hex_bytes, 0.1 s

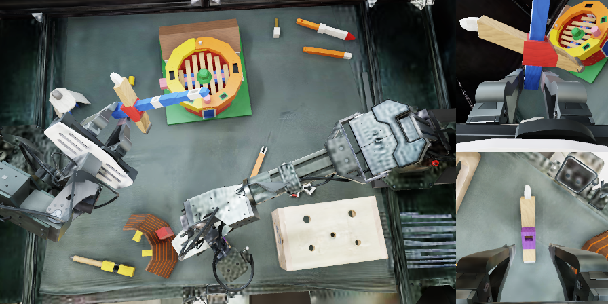R -28 844 6, 11 98 -18, -82 -1 -57, 44. L -186 606 211, 15 48 87, 57 67 -47, 19. Camera 901, 0 97 23, 100 0 0

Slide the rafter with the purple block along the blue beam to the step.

7FB7FD8068008008004CA800800800800800800FFF
